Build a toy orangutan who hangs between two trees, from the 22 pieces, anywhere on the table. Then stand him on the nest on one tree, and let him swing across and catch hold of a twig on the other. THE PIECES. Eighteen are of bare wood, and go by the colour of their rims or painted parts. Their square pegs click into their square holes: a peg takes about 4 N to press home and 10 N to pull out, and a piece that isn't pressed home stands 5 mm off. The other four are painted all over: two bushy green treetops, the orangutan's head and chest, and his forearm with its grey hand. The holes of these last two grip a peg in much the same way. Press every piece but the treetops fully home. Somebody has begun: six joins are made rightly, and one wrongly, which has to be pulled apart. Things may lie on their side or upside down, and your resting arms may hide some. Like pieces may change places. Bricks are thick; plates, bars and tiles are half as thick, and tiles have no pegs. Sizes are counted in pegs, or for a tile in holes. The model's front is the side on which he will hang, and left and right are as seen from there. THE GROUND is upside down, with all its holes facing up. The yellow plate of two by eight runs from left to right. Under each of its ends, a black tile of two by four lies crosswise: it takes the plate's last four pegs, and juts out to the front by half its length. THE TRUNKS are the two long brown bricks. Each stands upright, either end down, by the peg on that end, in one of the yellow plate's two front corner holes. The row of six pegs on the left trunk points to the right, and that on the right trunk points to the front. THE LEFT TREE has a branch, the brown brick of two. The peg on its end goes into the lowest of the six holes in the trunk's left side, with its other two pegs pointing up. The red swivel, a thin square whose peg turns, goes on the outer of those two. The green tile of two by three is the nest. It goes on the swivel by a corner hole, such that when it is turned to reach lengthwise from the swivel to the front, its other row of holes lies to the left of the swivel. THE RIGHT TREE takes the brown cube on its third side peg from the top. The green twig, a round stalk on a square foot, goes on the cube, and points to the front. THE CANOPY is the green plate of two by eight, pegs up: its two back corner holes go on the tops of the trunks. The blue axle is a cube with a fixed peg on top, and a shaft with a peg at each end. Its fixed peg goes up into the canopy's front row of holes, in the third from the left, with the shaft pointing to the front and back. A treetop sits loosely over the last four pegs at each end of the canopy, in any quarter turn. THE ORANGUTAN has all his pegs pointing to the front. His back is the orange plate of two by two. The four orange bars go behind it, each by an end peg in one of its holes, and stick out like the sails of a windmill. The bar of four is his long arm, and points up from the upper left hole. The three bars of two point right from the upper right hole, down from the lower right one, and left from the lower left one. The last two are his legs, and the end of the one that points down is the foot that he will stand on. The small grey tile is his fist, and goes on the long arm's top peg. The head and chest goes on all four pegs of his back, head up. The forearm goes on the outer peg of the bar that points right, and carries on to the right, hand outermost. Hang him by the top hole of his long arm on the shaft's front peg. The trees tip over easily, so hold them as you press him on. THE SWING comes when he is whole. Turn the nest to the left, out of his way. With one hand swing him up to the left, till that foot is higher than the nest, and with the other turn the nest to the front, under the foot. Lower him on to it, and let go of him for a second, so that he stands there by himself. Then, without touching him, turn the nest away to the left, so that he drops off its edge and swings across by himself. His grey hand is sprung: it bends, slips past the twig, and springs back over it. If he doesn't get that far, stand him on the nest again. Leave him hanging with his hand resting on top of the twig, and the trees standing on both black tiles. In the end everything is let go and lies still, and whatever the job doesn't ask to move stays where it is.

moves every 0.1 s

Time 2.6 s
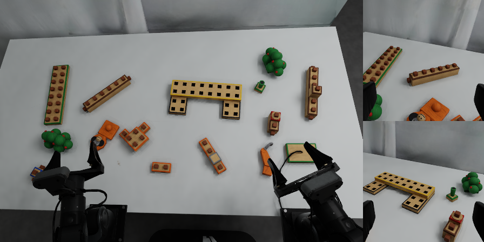C568 R556667289462517591592501538100 L413669296484521596598491519100

R499493502497499496460
R499487505494499492460
R497476512491498487468
R496468519489497483487
R496468528488496481500
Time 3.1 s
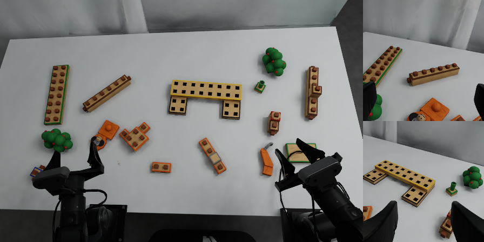C568 R555661293463534586591495541054 L413669296484521596598491519100

R496471534487495481500
R496478539488494482500
R496482541488493483500
R496487532492494488500
R497493533492495489500
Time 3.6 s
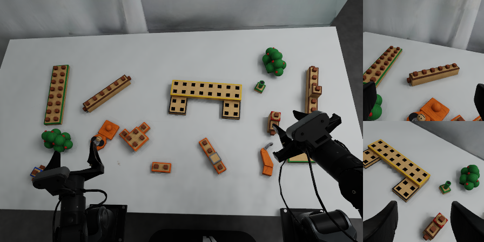C568 R553654307466557575585485550054 L413669296484521596598491519100

R498497537491495489500
R499499539491494488500
R501503540491494489500
R501507541490493489500
R502510542490493489500
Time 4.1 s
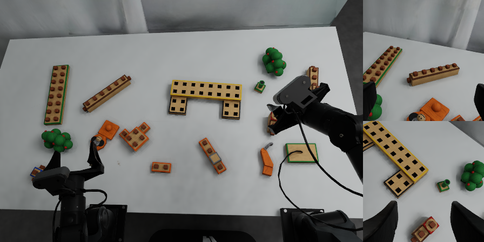C568 R552657323469573561579483559054 L413669296484521596598491519100

R502508529493495492500
R503509528494495493500
R504513531493495493500
R504517537492494492500
R504512528494495494500
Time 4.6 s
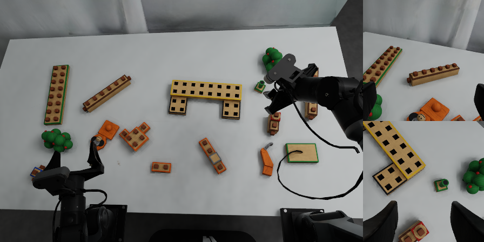C568 R552664336472582549573485567054 L413669296484521596598491519100

R505515526494494494500
R506520528493494494500
R506525532492493494500
R505518524494495495500
R506519522495495496500
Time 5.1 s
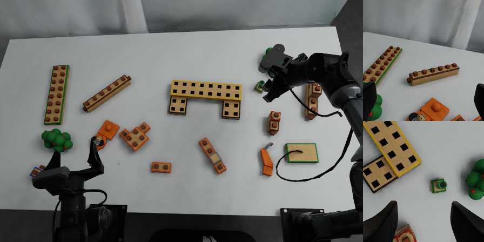C568 R554674346474589538567489573054 L413669296484521596598491519100

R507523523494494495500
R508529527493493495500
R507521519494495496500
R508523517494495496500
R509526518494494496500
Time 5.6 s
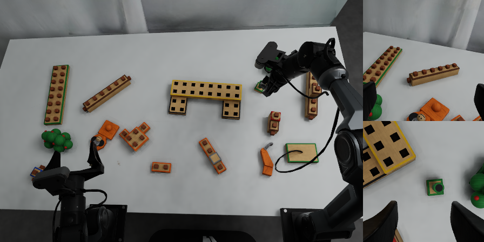C568 R555685354476593527562494578054 L413669296484521596598491519100

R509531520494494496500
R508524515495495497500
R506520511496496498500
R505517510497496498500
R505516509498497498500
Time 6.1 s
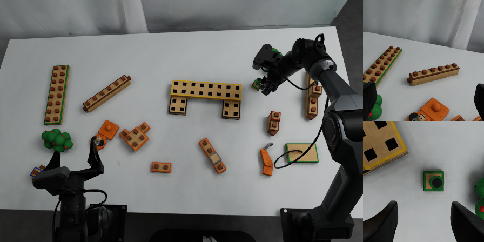C568 R557697358477596518558499582054 L413669296484521596598491519100

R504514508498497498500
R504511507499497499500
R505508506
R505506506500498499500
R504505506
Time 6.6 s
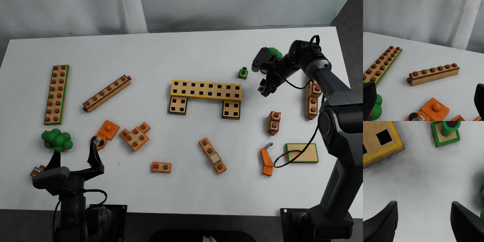C568 R558703359477596514556501583054 L413669296484521596598491519100

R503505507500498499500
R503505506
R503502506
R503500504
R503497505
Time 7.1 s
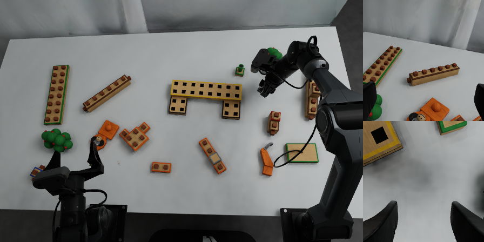C568 R558705360477596513555502583054 L413669296484521596598491519100

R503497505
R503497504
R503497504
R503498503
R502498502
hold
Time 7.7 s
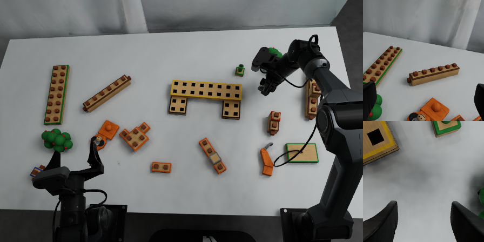C568 R558704361477596515555500584054 L413669296484521596598491519100

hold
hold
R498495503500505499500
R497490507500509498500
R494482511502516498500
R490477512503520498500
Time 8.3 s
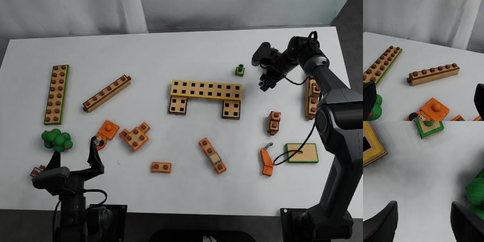C568 R559701364482597518563498577054 L413669296484521596598491519100

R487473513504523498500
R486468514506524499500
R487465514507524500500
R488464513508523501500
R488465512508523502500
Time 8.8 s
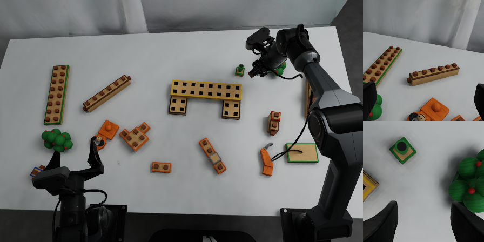C568 R555691370492595529584491554054 L413669296484521596598491519100

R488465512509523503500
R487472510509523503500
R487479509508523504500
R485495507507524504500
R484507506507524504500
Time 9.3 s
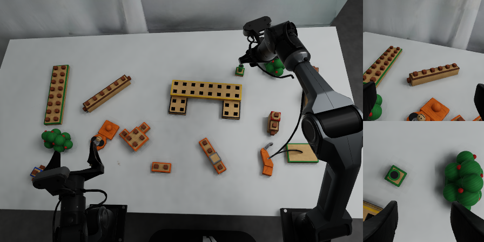C568 R551684374501592539597489523054 L413669296484521596598491519100

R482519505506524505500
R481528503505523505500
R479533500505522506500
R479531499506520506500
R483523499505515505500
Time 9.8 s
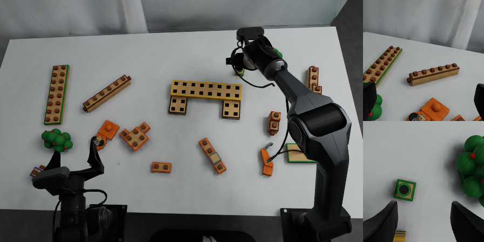C568 R545695375510589544599493491054 L413669296484521596598491519100

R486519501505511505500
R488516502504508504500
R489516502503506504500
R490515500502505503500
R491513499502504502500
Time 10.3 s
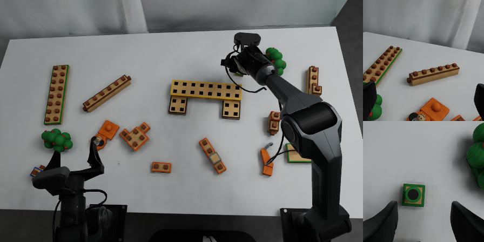C568 R542700376512588546598498480054 L413669296484521596598491519100

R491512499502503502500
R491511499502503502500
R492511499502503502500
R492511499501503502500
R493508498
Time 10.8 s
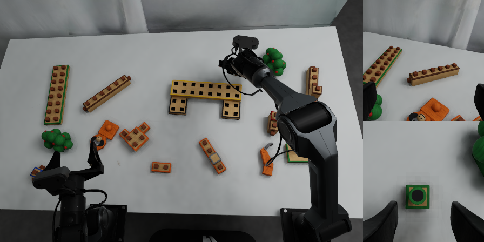C568 R541704377513587547597499475054 L413669296484521596598491519100

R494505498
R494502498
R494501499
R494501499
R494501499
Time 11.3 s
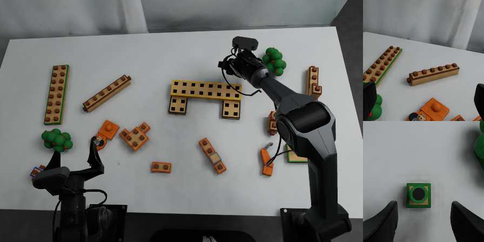C568 R540705377513587547597500475054 L413669296484521596598491519100

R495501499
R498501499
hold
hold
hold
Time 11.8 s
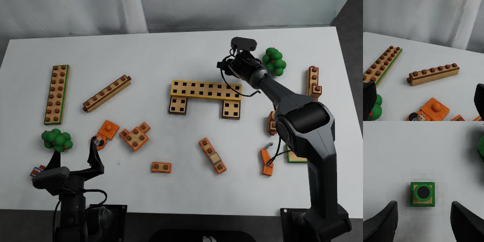C568 R539705376512587548597500475054 L413669296484521596598491519100

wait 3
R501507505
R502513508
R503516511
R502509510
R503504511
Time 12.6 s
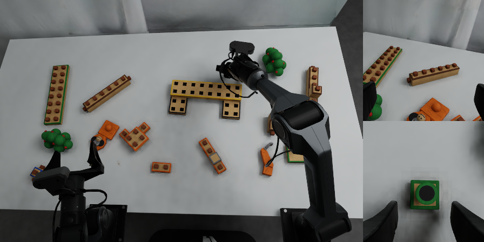C568 R539711377512588546597499476054 L413669296484521596598491519100

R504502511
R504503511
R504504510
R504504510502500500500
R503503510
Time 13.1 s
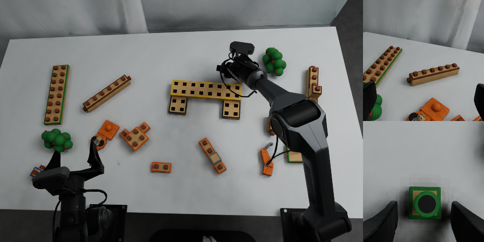C568 R539714379512588547597500476054 L413669296484521596598491519100

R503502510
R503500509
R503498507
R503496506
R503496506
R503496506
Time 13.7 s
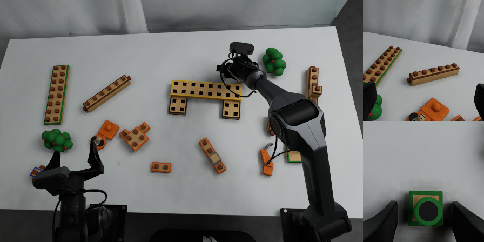C568 R539716380512587547597500476054 L413669296484521596598491519100

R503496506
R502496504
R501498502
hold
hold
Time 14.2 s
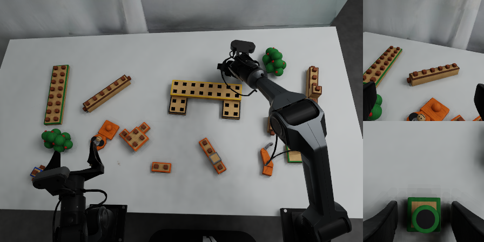C568 R540715382512587548597500475054 L413669296484521596598491519100

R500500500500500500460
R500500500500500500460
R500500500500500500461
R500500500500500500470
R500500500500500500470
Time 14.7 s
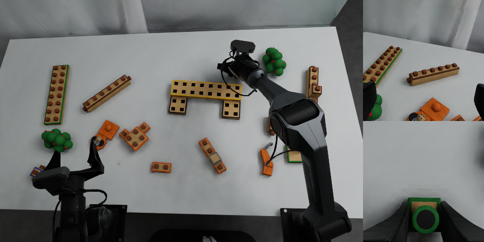C568 R540715382512587548597500475030 L413669296484521596598491519100

R500500500500500500470
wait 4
R504486499
R508473498
R526463491498501499490
R542459483497503500490
R548470477496503500490
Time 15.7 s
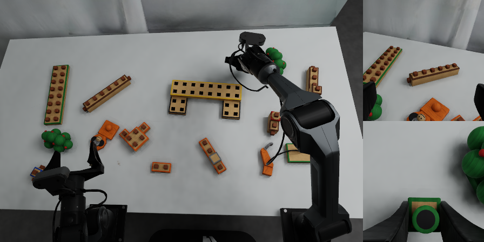C568 R548703380512587548597500475030 L413669296484521596598491519100

R546482475495503499490
R540489474495503499490
R526493480496501500490
R525493479497501501490
R527492477498501501490
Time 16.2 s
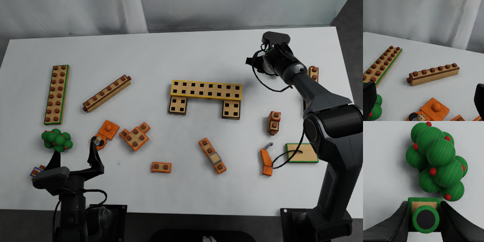C568 R563698372515589544596498471030 L413669296484521596598491519100

R532491473498502501490
R524492480
R523493479
R526493477498500501490
R531493473
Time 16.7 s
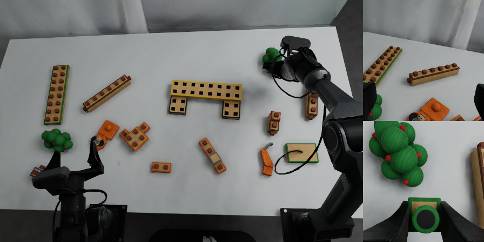C568 R576694363515589542595498469030 L413669296484521596598491519100

R524495479
R525494483500498502490
R529493484501496502490
R533492484502495502490
R526494487502495501490
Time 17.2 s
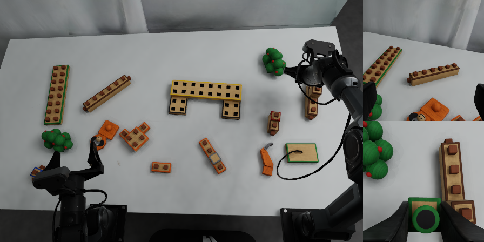C568 R589691357513589543596500472030 L413669296484521596598491519100

R520500489502496500490
R516504491502496500490
R514506492502497500490
R512505493502498500490
R509504494
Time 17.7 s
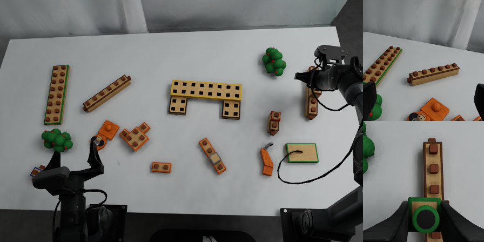C568 R596692354512588546597500476030 L413669296484521596598491519100

R507503495502499501490
R506503495
R505503495502499501490
R505503495
R505502495502499500490
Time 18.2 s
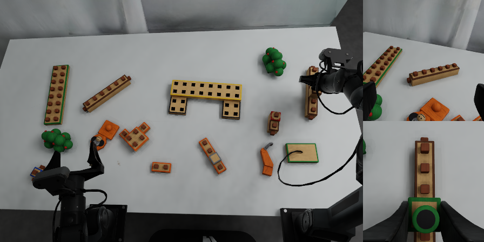C568 R600694353511587548597500478030 L413669296484521596598491519100

R502501496
R500500497
R498500497
R498500497
R498500497
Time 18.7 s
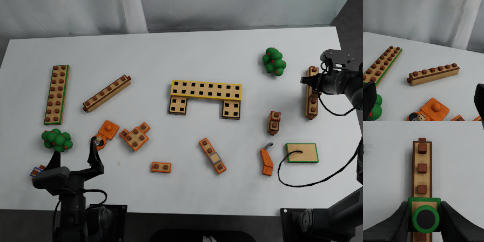C568 R600694353511587549598499478030 L413669296484521596598491519100

R498500497
R498500497
hold
hold
hold
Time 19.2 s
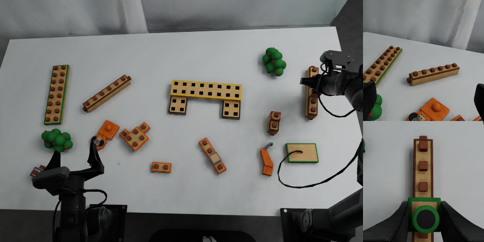C568 R600694352511587549598500478030 L413669296484521596598491519100

hold
R500503500
R501506499501499500490
R501505499
R501504499
hold
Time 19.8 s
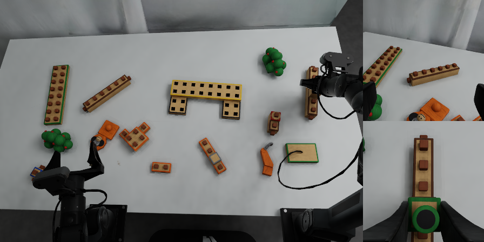C568 R600695352510586550598500479030 L413669296484521596598491519100

hold
hold
R500503499
R500505499
R500506499
R500506500
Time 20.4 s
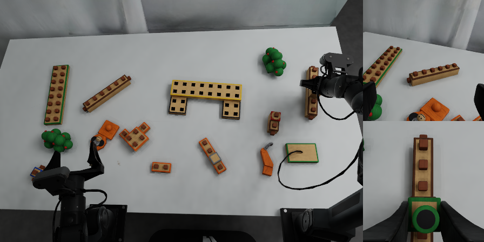C568 R600695352511586550598500479030 L413669296484521596598491519100

R500507500
R500507500
R500506500
R500505500
R500506501
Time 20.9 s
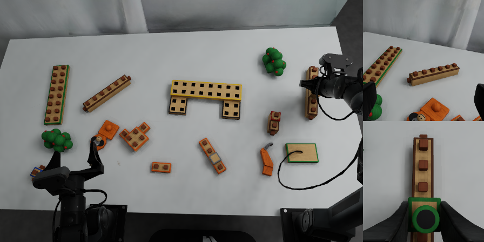C568 R600696352511585551598500479030 L413669296484521596598491519100

R500506501
R500506501
R500504502
R500503502
R500502502
R500502502
R500502502
R500502502
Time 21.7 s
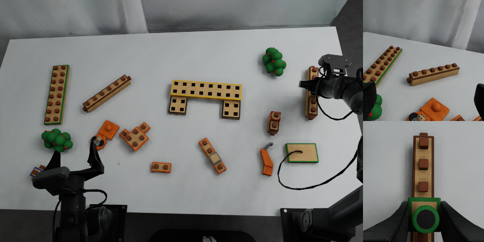C568 R600698352510586550598500479030 L413669296484521596598491519100

R500502501
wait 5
R500503499
R500505499
R498516490494500501490
R496527480489500502490
R496525480490500502490
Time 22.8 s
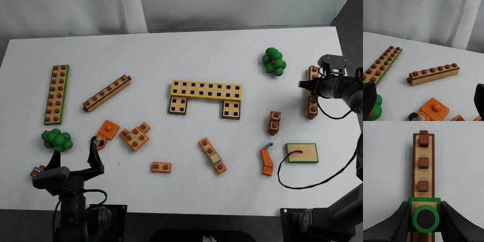C568 R600699353510586550598500479030 L413669296484521596598491519100

R494532471485500503490
R492542462480500504490
R493541463481500504490
R493540464482500504490
R493538465483500504490
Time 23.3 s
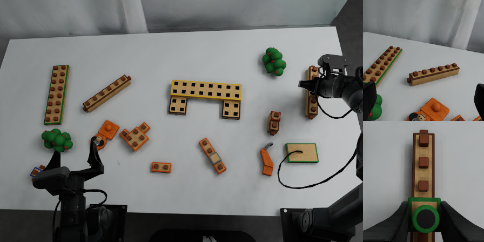C568 R600699353510587549598500479030 L413669296484521596598491519100

R493538465483500504490
R496524478489500502490
R499511491496500501490
R500504497500500500490
R501497502503500499490
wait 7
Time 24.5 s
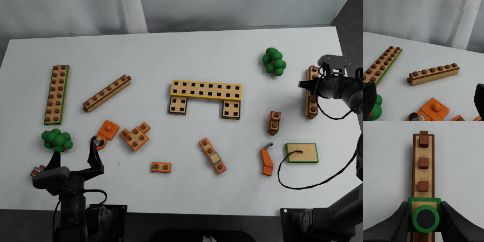C568 R600699353510586550598500479030 L413669296484521596598491519100

hold
hold
R500500499500500500522
R500500499500500500522
R500500499500500500517
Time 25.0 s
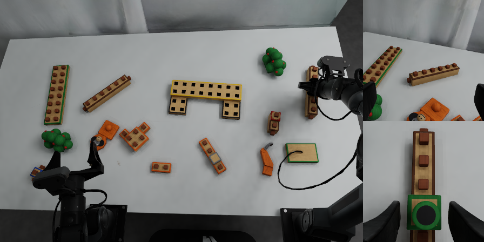C568 R600700352510586550598500479050 L413669296484521596598491519100

R500498501
R500497502
R500497502
R500498502
R499488496
R498479490
R497483484505500499500
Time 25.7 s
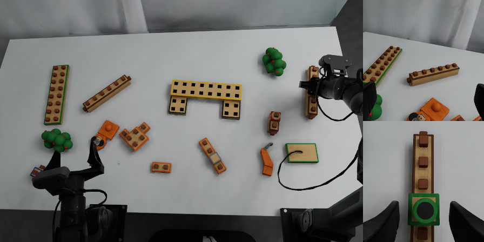C568 R600696351511585551598500479051 L413669296484521596598491519100

R497493481509500498500
R497507484512500498500
R498511490512500498500
R499509495511500498500
R500507499509500498500
